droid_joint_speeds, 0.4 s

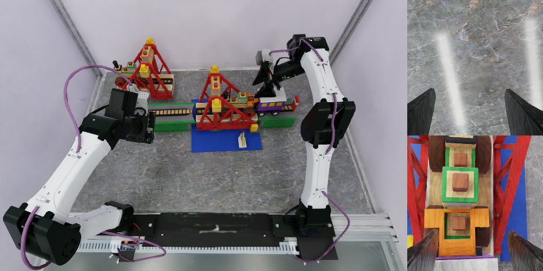R joints 1 136 140 -90 -59 -89, 458 -165 191, 0 86 -51, 100 3 5, 55. L joints -16 67 63 -50 -3 -5, 269 234 181, 56 -11 -82, -18 -98 0, 54. Camera -110 4 850, 49 3 -87, 1 -100 -3

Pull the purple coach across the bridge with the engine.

[0.00, 0.00, 0.00, 0.00, 0.00, 0.00, 0.35, 0.00, 0.00, 0.00, 0.00, 0.00, 0.00, 0.36]
